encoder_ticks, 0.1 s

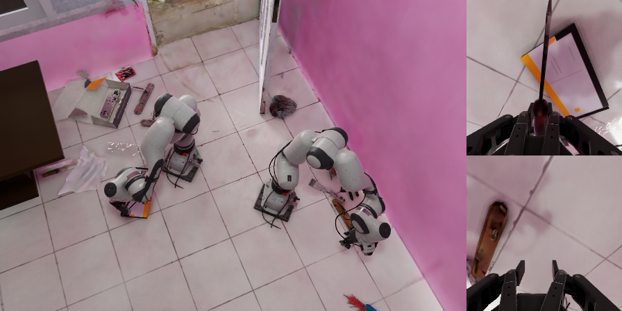R joints -68 13 -41 -133 5 125 -13, -161 -700 119, 3 30 -95, -98 19 3, 51. L joints 74 -17 95 -139 19 119 -14, -383 374 144, 31 -7 -95, 22 98 1, 26. Camera -909 -379 2214, 41 17 -90, 39 -92 1
1271,2194,1578,532,2107,3470,1894,51,2891,1854,3126,466,2265,3406,1888,26

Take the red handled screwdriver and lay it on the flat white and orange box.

1308,2147,1596,483,2113,3483,1958,50,2888,1865,3121,436,2240,3445,1833,0
